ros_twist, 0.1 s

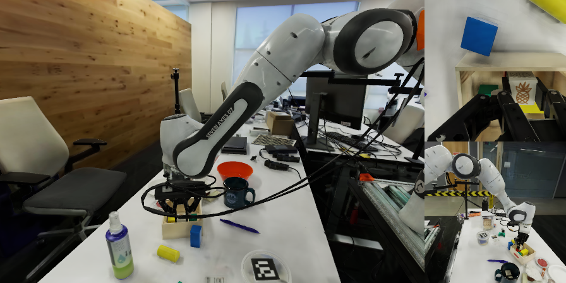R 690 65 56, -2 -1 -100, 92 39 -2, 31. Camera 451 578 523, 25 -91 -33, -96 -26 1

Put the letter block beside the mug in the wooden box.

twist: {linear: {x: 0.000, y: 0.000, z: 0.000}, angular: {x: 0.00, y: 0.00, z: 0.00}}
gripper: {position: 0.045}
